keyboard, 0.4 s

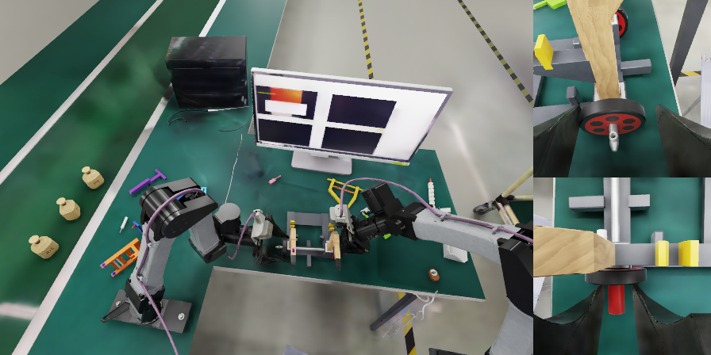R 217 817 369, -72 70 0, 7 8 99, 27. L 52 825 370, 98 12 -13, -14 6 -99, 70. Camera 869, 0 79 61, 100 0 0

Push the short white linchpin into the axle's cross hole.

R> d15 r39 s5 i1 q1 l1 x1 L> a32 r39 w15 k1 q4 j1 x8
